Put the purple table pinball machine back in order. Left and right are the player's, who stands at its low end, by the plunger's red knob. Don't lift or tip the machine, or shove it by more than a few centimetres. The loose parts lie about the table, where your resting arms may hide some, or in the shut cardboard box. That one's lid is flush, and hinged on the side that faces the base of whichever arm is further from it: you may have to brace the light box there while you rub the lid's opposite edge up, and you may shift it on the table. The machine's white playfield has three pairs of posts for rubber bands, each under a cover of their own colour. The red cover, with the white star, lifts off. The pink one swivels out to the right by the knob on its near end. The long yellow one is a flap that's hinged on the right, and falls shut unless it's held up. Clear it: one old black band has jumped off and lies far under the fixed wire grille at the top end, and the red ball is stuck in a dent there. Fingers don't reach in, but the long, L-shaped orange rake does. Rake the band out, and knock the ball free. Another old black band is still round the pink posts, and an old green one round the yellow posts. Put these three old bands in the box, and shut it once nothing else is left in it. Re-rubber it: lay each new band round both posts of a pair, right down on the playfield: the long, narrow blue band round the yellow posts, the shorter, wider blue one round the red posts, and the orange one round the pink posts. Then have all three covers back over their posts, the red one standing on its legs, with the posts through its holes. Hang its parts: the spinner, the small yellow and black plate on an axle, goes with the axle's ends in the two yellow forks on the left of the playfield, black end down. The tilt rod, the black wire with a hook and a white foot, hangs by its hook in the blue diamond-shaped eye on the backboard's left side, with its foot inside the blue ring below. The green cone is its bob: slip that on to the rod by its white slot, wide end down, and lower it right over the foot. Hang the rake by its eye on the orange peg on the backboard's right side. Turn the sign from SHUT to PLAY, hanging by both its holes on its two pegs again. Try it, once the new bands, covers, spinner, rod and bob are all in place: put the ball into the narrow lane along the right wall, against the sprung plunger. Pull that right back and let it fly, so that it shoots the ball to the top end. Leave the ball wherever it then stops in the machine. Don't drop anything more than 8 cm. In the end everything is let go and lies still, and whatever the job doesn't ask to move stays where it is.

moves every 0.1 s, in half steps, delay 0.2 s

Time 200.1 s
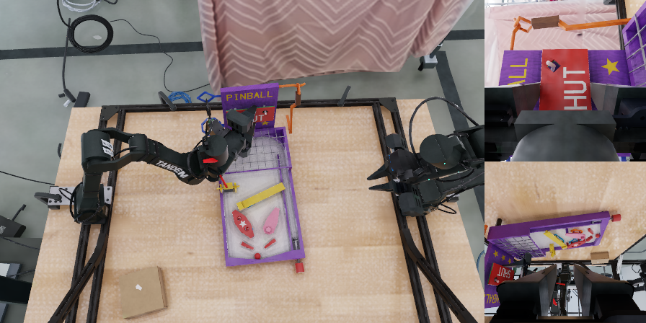C564 R573694332428570499501499400021 L506702388554500584499600501065

L500500500500500500492
L500500500500500500492
hold
hold
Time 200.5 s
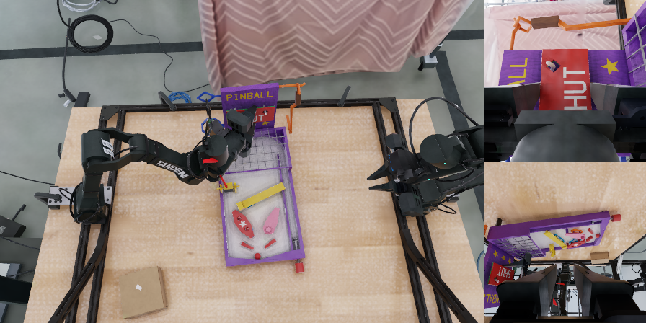C564 R573694332428570499501499400021 L506702388554500584499600501065

hold
R485500497488502502540 L501494494
R468500494476504505540 L501490485
R432498485451508510540 L502492471
R404496479433512514526 L504496458
R387494478420514516515 L505496444
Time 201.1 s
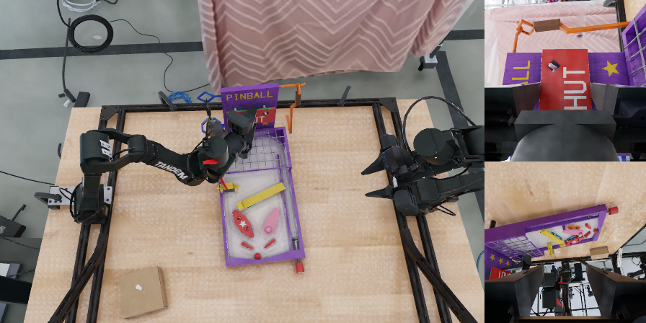C564 R568694331427568493498488401059 L506701386554500584499600501065

R385494478418514517505 L505492434500502498490
R384496481416516517500 L499488433500520498490
R383494479416516517500 L494488438500536500490
R384492481416516517500 L488486429500558500490
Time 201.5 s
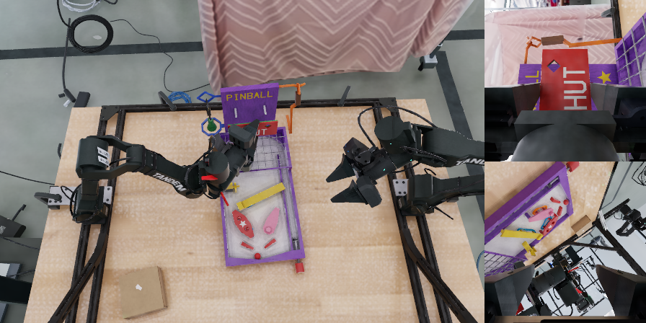C564 R545694326419549469492437422079 L507700374556500583499600501065

R384492481416516517500 L485482417500572500490
R394494483424514516500 L483480407500582500490
R407494486431512514500 L482480410500582498490
R435496493453508510500 L481484406502582498490
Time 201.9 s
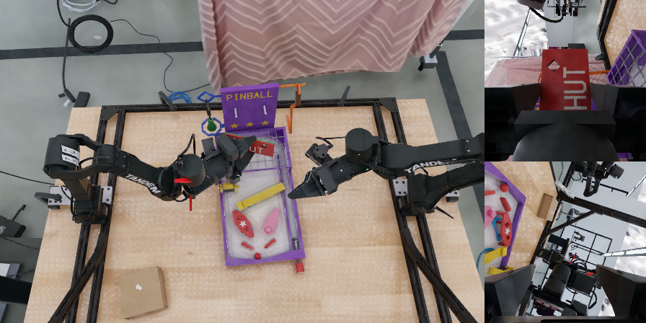C564 R522694322410518460494404471080 L505697359585501553499600500065

R458496494471506506500 L482486402502584500490
R481498498488502502500 L483488397502584500490
R494500499 L483488395502582500490
L486492389504582497490
